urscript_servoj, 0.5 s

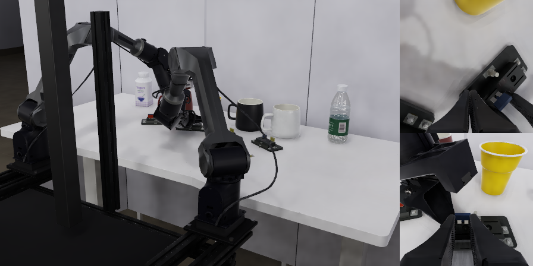R joints 53 132 -75 51 -44 -33, 415 90 36, 88 34 -34, 36 -93 0, 16. L joints -14 124 -94 -23 56 14, 435 125 20, 7 -36 -93, -32 -89 32, 0. Camera -826 -796 500, 79 53 -32, 56 -83 0
servoj([0.9316, 2.3058, -1.3124, 0.8863, -0.7711, -0.5722]) # right
rq_move(214) # right
servoj([-0.2503, 2.1717, -1.6365, -0.3998, 0.9782, 0.2492]) # left
rq_move(255) # left

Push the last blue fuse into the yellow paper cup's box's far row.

servoj([0.9283, 2.3338, -1.3128, 0.8329, -0.8046, -0.5182]) # right
rq_move(255) # right
servoj([-0.2500, 2.2150, -1.6247, -0.3800, 0.9880, 0.2439]) # left
